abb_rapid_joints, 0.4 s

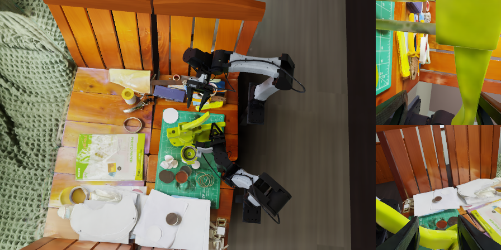R joints -5 79 73 -42 -82 -42, 300 -92 344, 19 98 -11, 97 -20 -11, 43. L joints -38 84 14 56 35 -88, 205 -58 130, 27 -94 -19, 14 -16 98, 73. Camera 298 251 1531, 2 -22 -98, -100 -9 0
T_ROB_R: MoveAbsJ [-5.3,79.3,72.8,-42.5,-81.6,-42.4], vmax, fine, tool0;
T_ROB_R: g_MoveTo 43.3;
T_ROB_L: MoveAbsJ [-38.5,83.9,14.3,56.1,34.8,-87.6], vmax, fine, tool0;
T_ROB_L: g_MoveTo 72.6;

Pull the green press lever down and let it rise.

T_ROB_R: MoveAbsJ [-7.4,78.1,73.9,-40.5,-77.7,-43.7], vmax, fine, tool0;
T_ROB_R: g_MoveTo 43.9;
T_ROB_L: MoveAbsJ [-32.6,73.7,12.6,49.2,40.6,-86.1], vmax, fine, tool0;
T_ROB_L: g_MoveTo 72.3;
